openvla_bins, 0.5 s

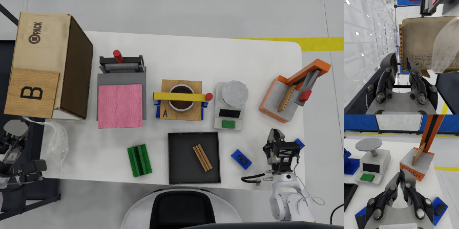R 345 57 883, -7 -93 36, 100 -7 2, 0. L -433 28 750, 43 -89 15, 0 17 99, 23. Camera 983, 0 -17 -99

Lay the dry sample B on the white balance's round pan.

128 128 128 128 128 128 0 125 127 127 128 128 130 54
